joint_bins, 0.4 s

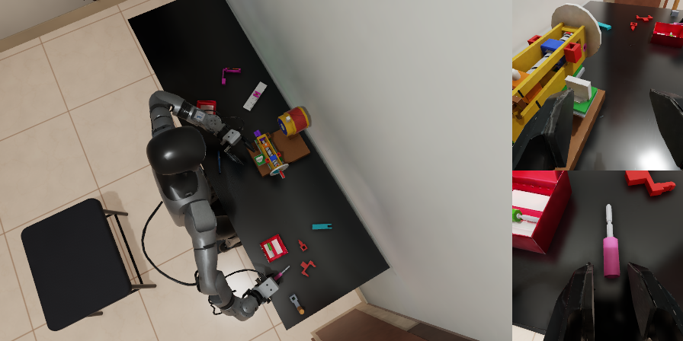R joints 18 -64 39 48 86 -43 51, 124 -396 11, 77 20 -61, 25 -97 0, 27. L joints -16 74 -41 -28 -47 -2 -17, 223 38 111, 37 -88 -30, -92 -39 0, 60. Camera 87 -322 1257, 12 25 -96, 90 -44 0

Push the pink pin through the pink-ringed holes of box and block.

128 128 128 129 129 129 129 0 128 128 128 128 128 128 128 192
